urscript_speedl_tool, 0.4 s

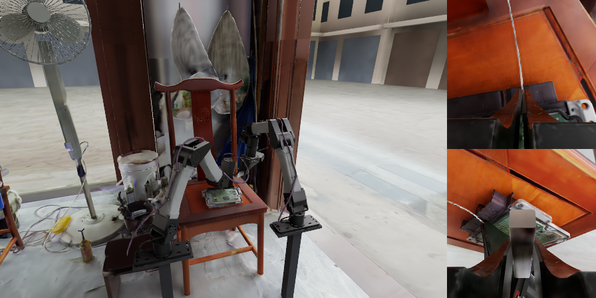R 111 564 1196, -15 99 -8, 76 6 -64, 20. L 10 620 1173, 0 33 94, 100 1 -1, 1. Camera 1094, 0 34 94, 100 0 0

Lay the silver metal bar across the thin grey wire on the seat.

speedl(in_tool([-0.027, -0.125, 0.013, 0.15, 0.13, 0.69]), a=5) # right
rq_move(228) # right
speedl(in_tool([0.000, 0.000, 0.000, 0.00, 0.00, 0.00]), a=5) # left
rq_move(255) # left
